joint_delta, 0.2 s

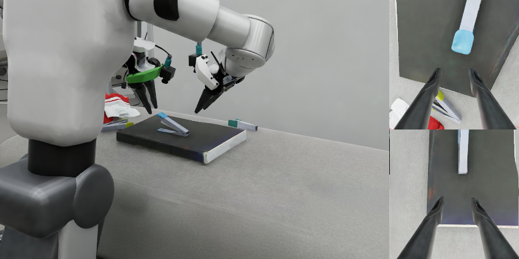R joints -66 -44 82 11 46 38 20, 300 -88 113, 10 61 -79, 99 -7 8, 32. L joints -69 26 -85 22 -46 -25 48, 324 73 85, 22 -21 -95, -97 -14 -19, 32. Camera -714 -664 424, 82 48 -30, 51 -86 0

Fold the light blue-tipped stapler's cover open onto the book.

R475586535555522462509499 L565561534491518534350493
